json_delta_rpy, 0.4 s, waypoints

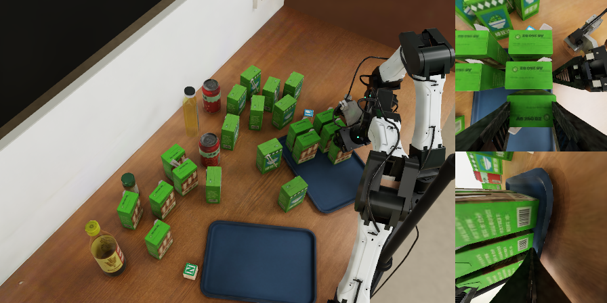R 251 -304 20, 34 81 -48, -17 -44 -88, 0. L 236 -234 98, 45 -26 -85, -49 -87 1, 53. Camera 78 580 1101, 33 -47 -82, -82 -58 0

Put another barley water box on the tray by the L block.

{"right": {"position": {"x": -10.5, "y": -2.5, "z": -12.0}, "rotation": {"roll": -2.8, "pitch": 2.3, "yaw": 2.5}}, "left": {"position": {"x": -1.2, "y": 1.6, "z": -2.0}, "rotation": {"roll": 0.9, "pitch": -0.1, "yaw": -0.1}, "grip": 0.87}}
